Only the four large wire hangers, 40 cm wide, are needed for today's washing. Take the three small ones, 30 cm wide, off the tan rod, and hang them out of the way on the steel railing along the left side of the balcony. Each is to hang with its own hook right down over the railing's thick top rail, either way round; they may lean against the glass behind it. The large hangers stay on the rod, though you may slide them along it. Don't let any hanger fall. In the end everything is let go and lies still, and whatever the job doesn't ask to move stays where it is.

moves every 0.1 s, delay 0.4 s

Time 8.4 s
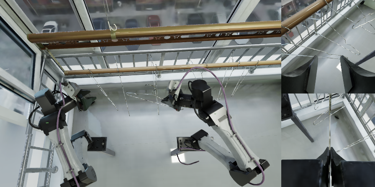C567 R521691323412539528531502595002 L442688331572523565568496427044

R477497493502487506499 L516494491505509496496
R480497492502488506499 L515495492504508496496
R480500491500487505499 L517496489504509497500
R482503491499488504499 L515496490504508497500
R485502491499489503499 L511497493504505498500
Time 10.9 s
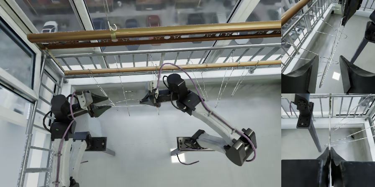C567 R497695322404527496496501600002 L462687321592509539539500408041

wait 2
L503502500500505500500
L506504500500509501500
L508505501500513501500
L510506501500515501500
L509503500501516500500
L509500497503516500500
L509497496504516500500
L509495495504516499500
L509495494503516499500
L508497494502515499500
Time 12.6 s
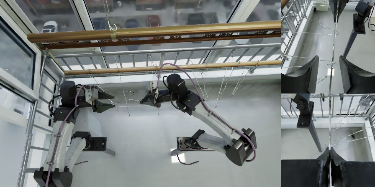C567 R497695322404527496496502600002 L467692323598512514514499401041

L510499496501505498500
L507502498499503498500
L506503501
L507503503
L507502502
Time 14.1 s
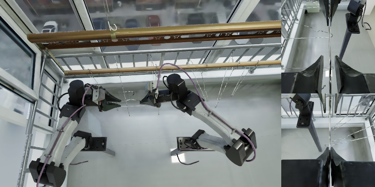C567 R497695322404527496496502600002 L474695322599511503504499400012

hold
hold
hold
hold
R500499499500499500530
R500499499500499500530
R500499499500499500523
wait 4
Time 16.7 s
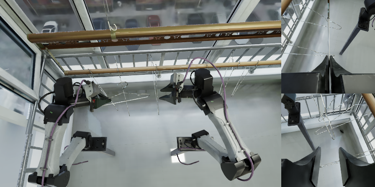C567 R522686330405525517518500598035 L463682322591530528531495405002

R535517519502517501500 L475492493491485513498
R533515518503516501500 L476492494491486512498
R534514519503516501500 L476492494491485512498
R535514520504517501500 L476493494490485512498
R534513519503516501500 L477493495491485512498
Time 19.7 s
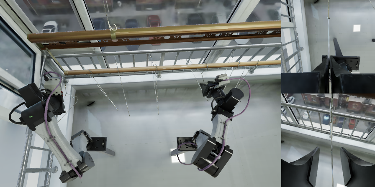C567 R587716360469520593595502532041 L406692317493582558600505505002

L475525497507489504498
L476524496507489504498
L475525495507489505498
L473524495507489506498
L473525494506489506498
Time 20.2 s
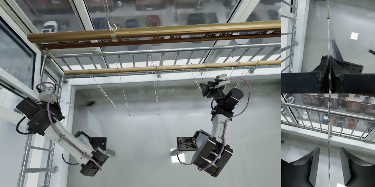C567 R587716360469520593595502531041 L397705312482580557596503527002

L472524493506489506498
L471524491506488507498
L471525490506488507498
L471525489505488508498
L469524489505488509498
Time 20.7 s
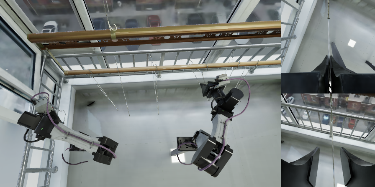C567 R587716360469520593595502531041 L389718306469579554587501549002

L468524487505488509498
L474514493504492509498
L474513491504492509498
L472517489504491508498
L470526484504487506498
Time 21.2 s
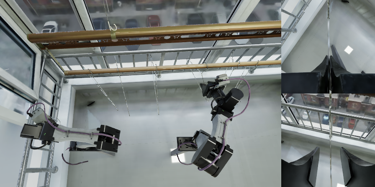C567 R587716360469520593595502531041 L381732299457577547574500567002

L476520488504490505498
L474517488504490507498
L470516484504489509498
L469523480504486509498
L474518485504490507498
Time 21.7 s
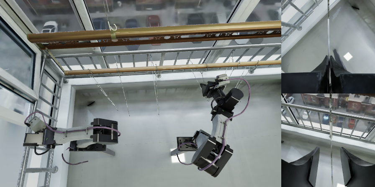C567 R587716360469520593595502531041 L373742293447575540562502578002

L472515484503490509498
L468514481502488511498
L468520477502486511498
L472513481502489511498
L470512477501488512498
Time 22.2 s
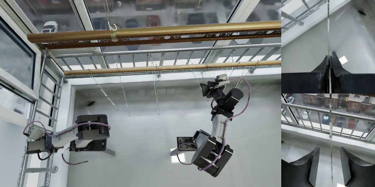C567 R587716360469520593595502531041 L367754286441574533549499587002

L467511474500487514498
L466517470500485513498
L471511476499488512498
L468508473497487515498
L467508469496485516498
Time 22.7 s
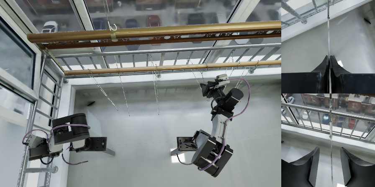C567 R587716360469520593595502531041 L362765278435572526534497594002

L470515467497483514498
L474508471497486513498
L471500472496487515498
L469496472495489516498
L472499474496489513498
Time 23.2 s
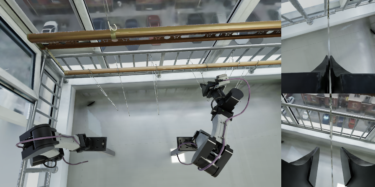C567 R587716360469520593595503531041 L356777271430569516519496598002

L478500478496491511498
L481497481497492510498
L484497484497493509498
L487498485498493508498
L488499486498494507498
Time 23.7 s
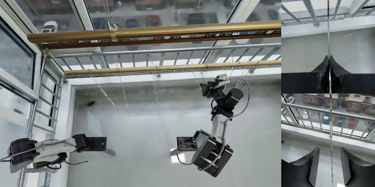C567 R587716360469520593595502531041 L351784264424565506506497600002

L490500487498494506498
L490500487498494506498
L492498489498495505498
L493496491498496504498
L494494492498497504498
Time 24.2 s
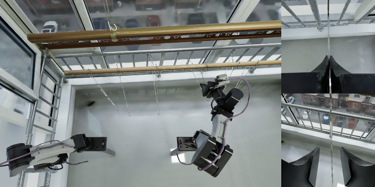C567 R587716360469520593595502531041 L348786260421561501500499600002

L494495493498497504498
L494495494498497504498
L495495494498497504498
L496497495499498503498
L498498497
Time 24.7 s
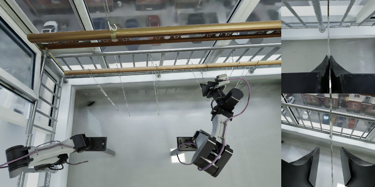C567 R587716360469520593595502531041 L347787259420560498497499600002

hold
hold
hold
L501501501
L501501501
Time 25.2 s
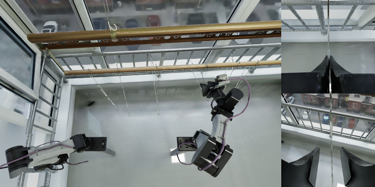C567 R587716360469520593595502531041 L346786257418557496495500600002

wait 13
L497516499501500497498
L493530498503499496498
L492532498503499496498
L488532498502499496498
L484531498
L482532499501500498498
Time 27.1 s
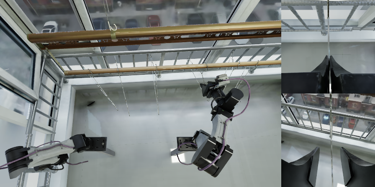C567 R587716360469520593595503531041 L345788257418557496495500600002

L482535502501500497498
L480535502501500497498
L480532502
L485537502501499496498
L490542502502499494498
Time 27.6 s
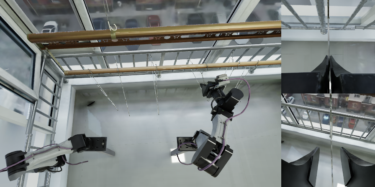C567 R587716360469520593595503531041 L339802255420560496493498600002

L494541502502499494498
L504542503502500492498
L514542504502500490498
L517538505501500490498
L518541505501501490498
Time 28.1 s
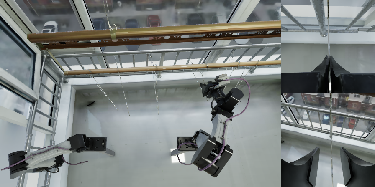C567 R587716360469520593595503531041 L331815255420560496493498600002

L516542503500501490498
L512535502500501492498
L505536502500501493498
L498538501499502495498
L487539501499502497498
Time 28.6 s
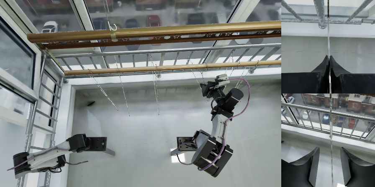C567 R587716360469520593595503531041 L334830255426567496492497600002

L483538503500502496498
L479529504500502495498
L476523503500502495498
L476515503501501495498
L478512503502500494498
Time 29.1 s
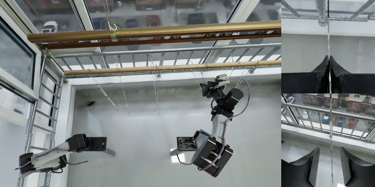C567 R587716360469520593595503531041 L331844254428569495491498600002

L482507504502500494498
L483502504502500494498
L484495504502500494498
L481487502501500496498
L478477500
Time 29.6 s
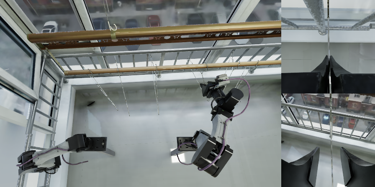C567 R587716360469520593595503531041 L317848253427568496493499600002

L472467497
L471460495
L476459496
L486464499
L492468501
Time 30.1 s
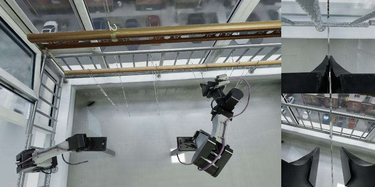C567 R587716360469520593595503531041 L316850255432573498493497600002

L497471501500500501498
L499471501
L501474500499500504498
L503478499499500506498
L503480500499501508498
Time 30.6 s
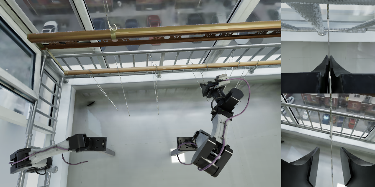C567 R587716360469520593595503531041 L312840254431572497493497600002

L505482501500501510498
L506486501500501510498
L507490501500501510498
L509495501501501511498
L510500501501501512498
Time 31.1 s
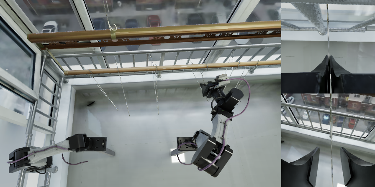C567 R587716360469520593595503531041 L314837254430571495492499600002

L511502501501501512498
L512505501501501511498
L513506501502501509498
L514507501502501507498
L516509501502501506498
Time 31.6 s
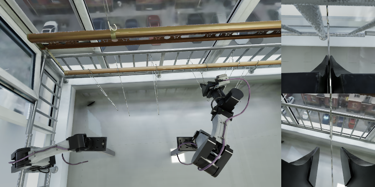C567 R587716360469520593595503531041 L313836255424565494492500600003

L517511502502501506498
L517510502502501505498
L518508502502501503498
L519507502
L519507502
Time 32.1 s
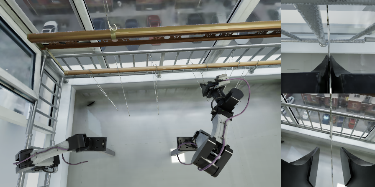C567 R587716360469520593595503531041 L312838254418557494493500600002

L519507502
L519507502
L519507502
L519506502
L519506502
L514504502
L509502502502500499498
L504500501
L499498501502500498498
L495497501502500496498
L492495500502500495498
L489490500502500494498
L482482497501500495498
L477472495
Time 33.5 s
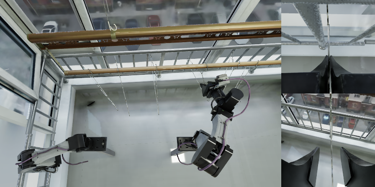C567 R587716360469520593595503531041 L312839254416554495493499600002

L477468496499500499498
L484469498
L491472500
L497474501
L498473500
